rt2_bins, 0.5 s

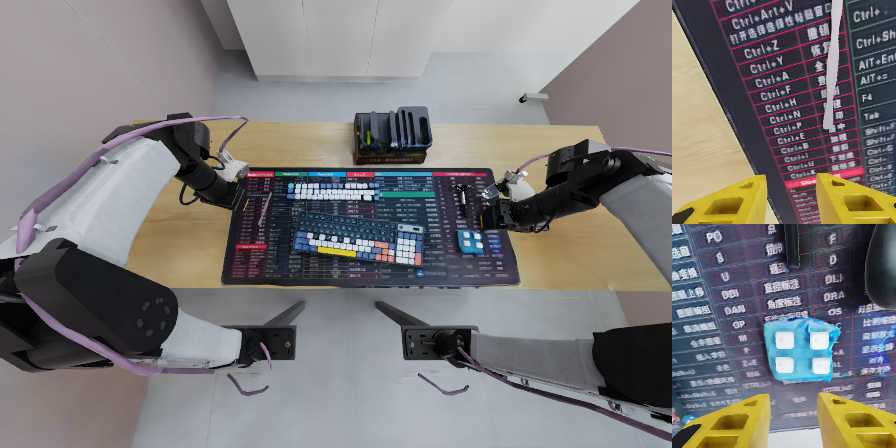R 305 -376 112, 0 0 -100, -11 -99 0, 25. L 364 318 100, -1 0 -100, -24 -97 0, 26. Camera 168 42 587, 27 -1 -96, 0 -100 1

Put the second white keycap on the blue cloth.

0 129 128 129 127 128 128 190 128 128 128 128 128 128 185
